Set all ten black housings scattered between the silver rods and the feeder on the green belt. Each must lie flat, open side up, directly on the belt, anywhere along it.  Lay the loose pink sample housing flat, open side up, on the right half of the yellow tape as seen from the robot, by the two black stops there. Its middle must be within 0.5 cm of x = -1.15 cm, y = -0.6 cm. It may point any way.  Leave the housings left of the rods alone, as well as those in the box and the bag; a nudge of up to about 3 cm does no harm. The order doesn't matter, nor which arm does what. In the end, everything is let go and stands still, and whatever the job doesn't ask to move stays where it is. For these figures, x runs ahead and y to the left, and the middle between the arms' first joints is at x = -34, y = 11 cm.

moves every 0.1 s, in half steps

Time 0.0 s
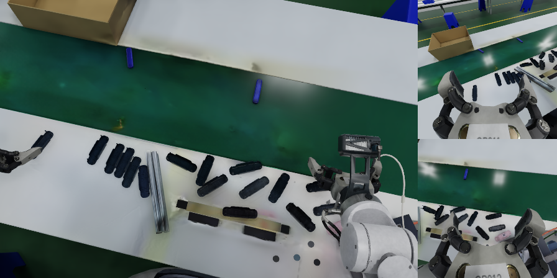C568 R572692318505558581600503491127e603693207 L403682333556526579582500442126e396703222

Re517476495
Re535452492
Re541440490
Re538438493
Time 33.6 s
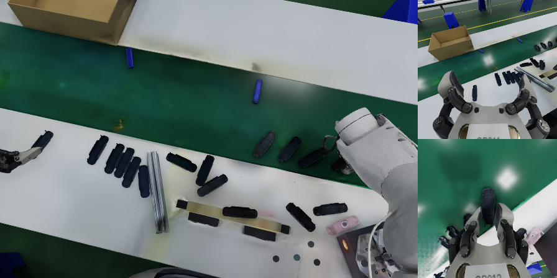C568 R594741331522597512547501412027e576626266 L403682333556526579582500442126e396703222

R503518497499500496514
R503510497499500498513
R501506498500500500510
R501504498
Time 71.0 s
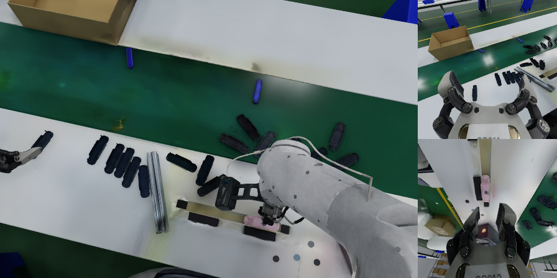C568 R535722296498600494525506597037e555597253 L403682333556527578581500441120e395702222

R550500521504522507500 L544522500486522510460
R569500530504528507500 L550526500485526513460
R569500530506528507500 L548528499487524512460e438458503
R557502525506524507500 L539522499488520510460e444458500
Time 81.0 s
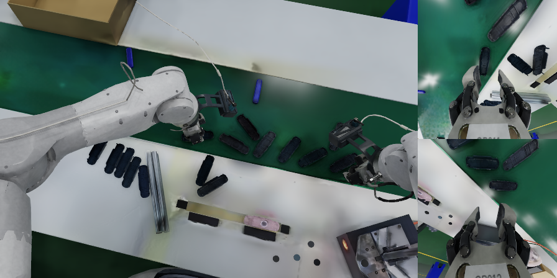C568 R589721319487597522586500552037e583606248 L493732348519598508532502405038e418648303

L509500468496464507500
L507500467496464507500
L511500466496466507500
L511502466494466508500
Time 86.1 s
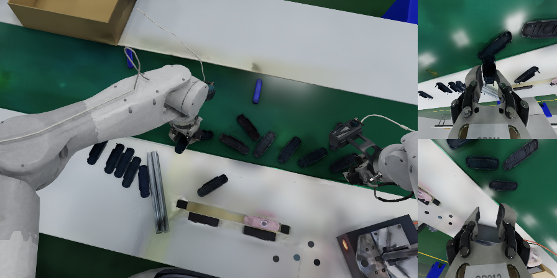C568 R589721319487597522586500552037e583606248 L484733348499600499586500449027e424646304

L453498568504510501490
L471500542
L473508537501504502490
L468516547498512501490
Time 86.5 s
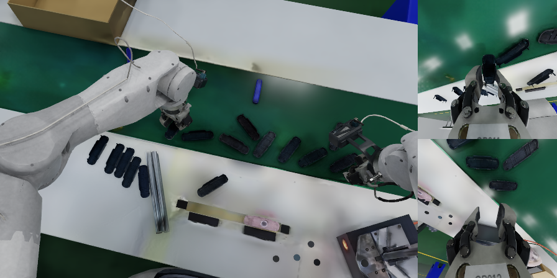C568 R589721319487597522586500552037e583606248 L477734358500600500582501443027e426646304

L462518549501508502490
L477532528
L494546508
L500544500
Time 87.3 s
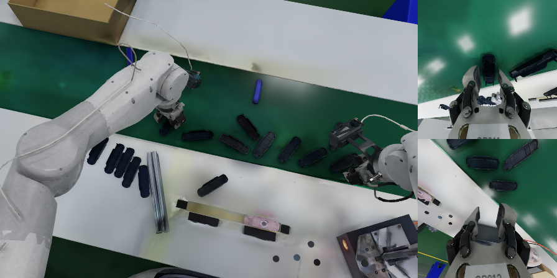C568 R589721319487597522586500552037e583606248 L473744363499600501580501440038e431652303

hold
L500486500
L499472498e491474505
L501444502
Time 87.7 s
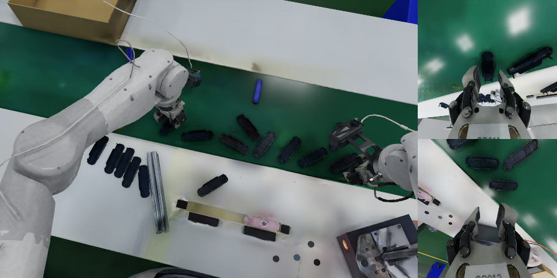C568 R589721319487597522586500552037e583606248 L473740362499600500581500441038e430650303

L497424505
L501448504
L503482503
hold
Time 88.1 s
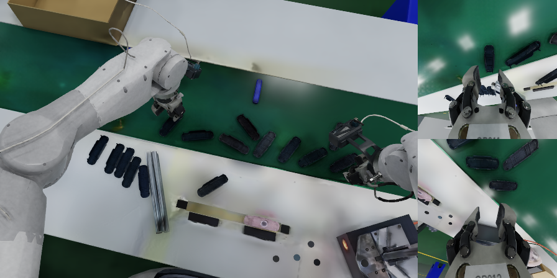C568 R589721319487597522586500552037e583606248 L473732363499600501580501440038e428645304

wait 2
L510502491500502500500e498498501
L537502468500508500500e500494500
L571502438502518499500e504486501
L596500407501526498500e509482502
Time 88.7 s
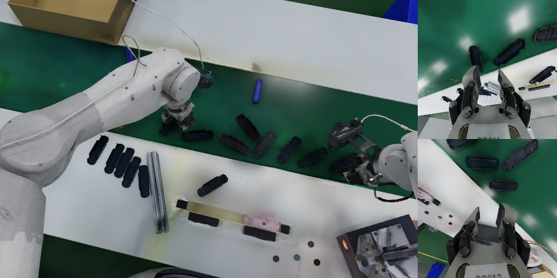C568 R589721319487597522586500552037e583606248 L483733354499600501576501435038e428643304

L600500379499532498500e511480501
L589502363500532500500e513478500
L571502358501532502500e513478500
L549500367501530502500e510480499
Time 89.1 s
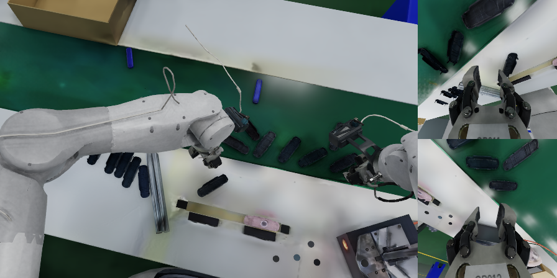C568 R589721319487597522586500552037e583606248 L499733328499600501561502420038e431639304

L529498394500522500500e506484500
L514498433500514500500e504490499
L505500474500506500500e504496499
hold
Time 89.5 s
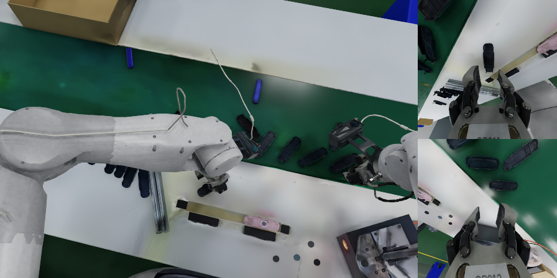C568 R589721319487597522586500552037e583606248 L502733316499600501554501416038e431638304

hold
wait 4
L500524500
L500550500500498500500
L498552499
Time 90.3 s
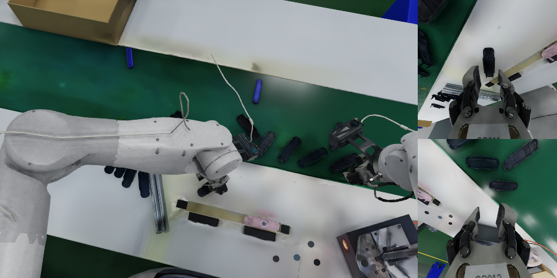C568 R589721319487597522586500552037e583606248 L502739316500600502554502416038e432640304

L498538499
L500524500
L498518499
L500508500500500500474
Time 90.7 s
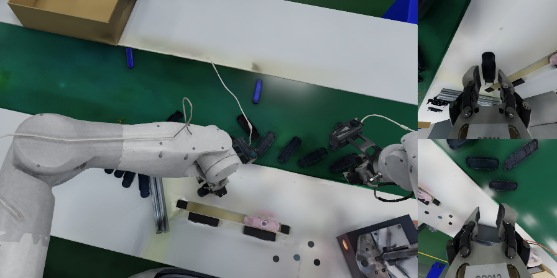C568 R589721319487597522586500552037e583606248 L502743316499600501555501416034e433643304

L500504500500500500474
L500502500500500500484
L500502500500500500486
L500502500500500500486
L500502500500500500486
L498490501
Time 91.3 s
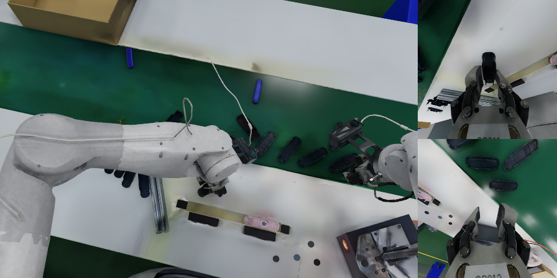C568 R589721319487597522586500552037e583606248 L502743316499600501554502416027e433643304

L498480501
L500450500
L502428501
L503448503
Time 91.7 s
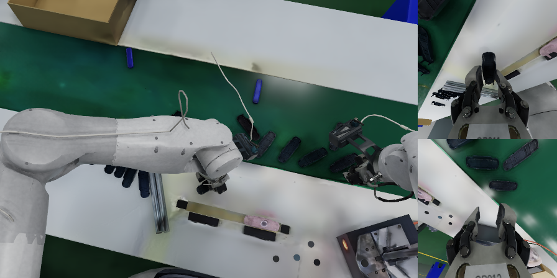C568 R589721319487597522586500552037e583606248 L502734316499600501555502416027e432639304

L501482504
hold
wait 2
L477498521
L458498541
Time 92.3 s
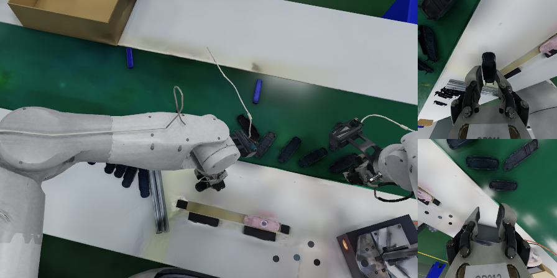C568 R589721319487597522586500552037e583606248 L500733318500600501554501416027e430637304

L452500551501500502490
L454500549
L451498552
L445498556502500499490
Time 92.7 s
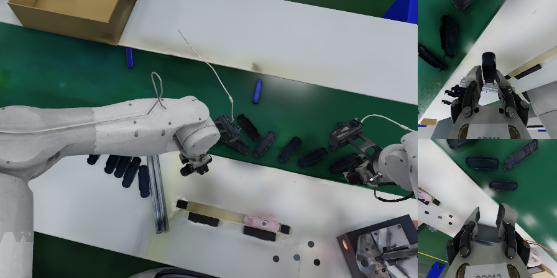C568 R589721319487597522586500552037e583606248 L490733328499600501553501415027e424637304

L465498537
L467498537
L461498545500502500490
L446500559
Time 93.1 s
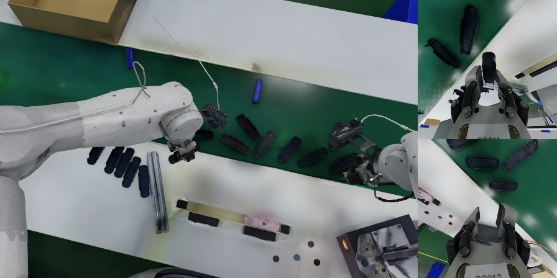C568 R589721319487597522586500552037e583606248 L482733337500600501552501414027e419636304

L465500537
L464500535500500500490
L457500544
L444500558
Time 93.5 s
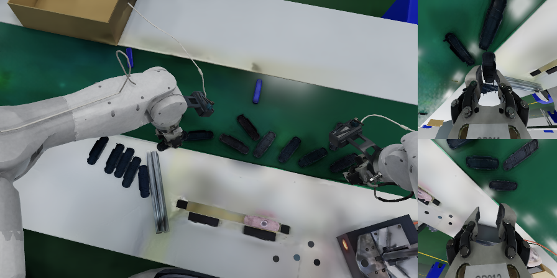C568 R589721319487597522586500552037e583606248 L474733346500600501551501414027e417637303

L464500535
L464500535501500502490
L457500544
L445500556501500502490
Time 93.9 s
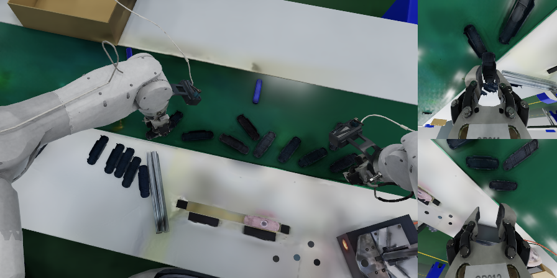C568 R589721319487597522586500552037e583606248 L466733354499600501550501413027e416638303

L464500535
L464508535
L458514541500502500490
L453516547
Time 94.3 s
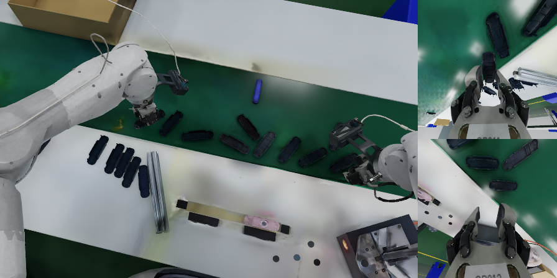C568 R589721319487597522586500552037e583606248 L457735362499600501549501413027e417640303

L475530528
L493546510
L499544498
L498534499
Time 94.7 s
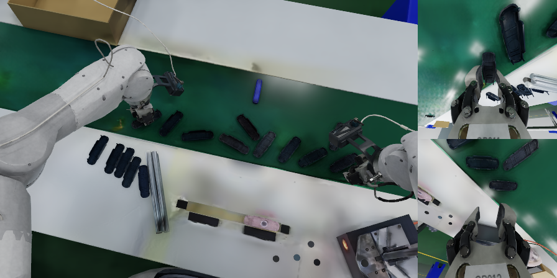C568 R589721319487597522586500552037e583606248 L455742364499600501549501413027e419645303

L501518502502502499514
L500510500500502500513
L502502499499500498509
hold
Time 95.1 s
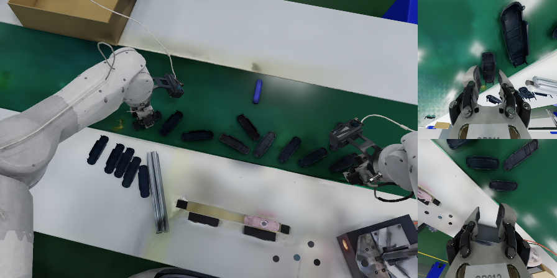C568 R589721319487597522586500552037e583606248 L455744364499600501549501413038e420646303

L500486500
L502472501
L503440503
L502418501
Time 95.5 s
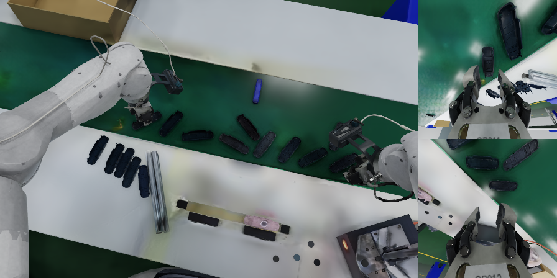C568 R589721319487597522586500552037e583606248 L455736364499600501549501413038e417642303

L504408505
L503410503
L503446503
L501480504
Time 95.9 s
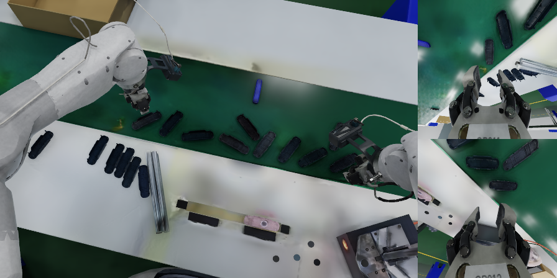C568 R589721319487597522586500552037e583606248 L455723365500600501549501413038e414635303

hold
hold
hold
hold
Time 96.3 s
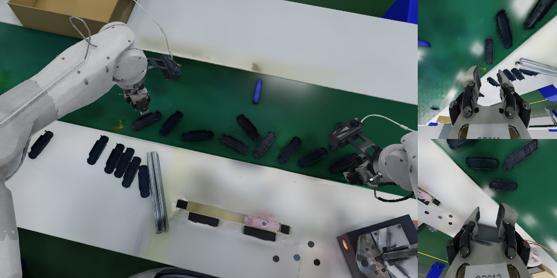C568 R589721319487597522586500552037e583606248 L455723365500600501549501413038e414635303

hold
hold
hold
hold
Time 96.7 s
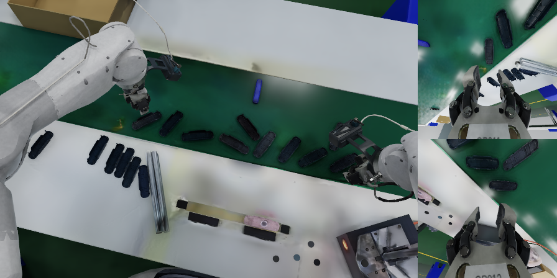C568 R589721319487597522586500552037e583606248 L455723365500600501549501413038e414635303

hold
hold
hold
hold
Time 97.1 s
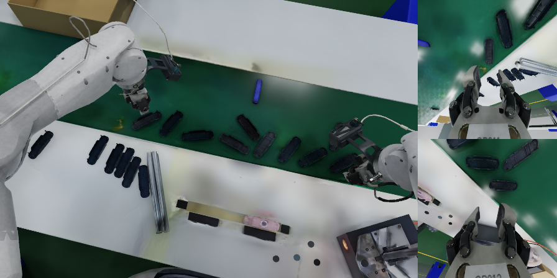C568 R589721319487597522586500552037e583606248 L455723365500600501549501413038e414635303

done
